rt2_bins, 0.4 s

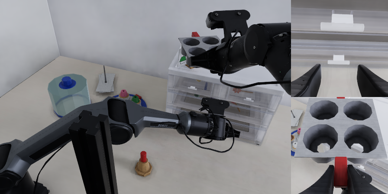R 337 -100 352, 67 39 -63, 50 -86 0, 15. L 432 -128 51, 71 3 -71, 4 -100 0, 43. Camera -199 -140 657, 72 30 -62, 38 -93 0

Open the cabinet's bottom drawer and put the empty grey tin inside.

0 128 128 128 128 128 128 255 133 128 123 128 128 128 144
